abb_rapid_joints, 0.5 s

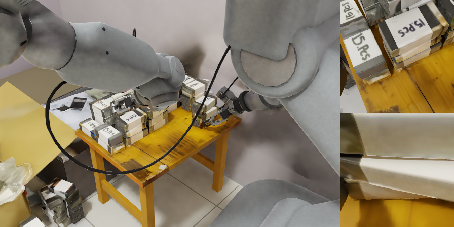R joints -93 91 41 77 -5 5 -14, 293 -239 15, 74 7 -67, 9 -100 0, 90. L joints 20 -46 81 -107 -67 -6 -48, 352 47 167, 61 -33 -72, -47 -88 0, 100. Camera -244 595 679, 54 -64 -55, -76 -65 0
T_ROB_R: MoveAbsJ [-92.9,90.8,40.7,77.4,-5.4,5.1,-14.4], vmax, fine, tool0;
T_ROB_R: g_MoveTo 89.7;
T_ROB_L: MoveAbsJ [20.0,-46.3,81.3,-107.3,-67.4,-5.7,-47.6], vmax, fine, tool0;
T_ROB_L: g_MoveTo 100.4;

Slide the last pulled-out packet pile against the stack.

T_ROB_R: MoveAbsJ [-90.2,91.0,30.1,77.0,0.5,2.0,1.2], vmax, fine, tool0;
T_ROB_R: g_MoveTo 83.7;
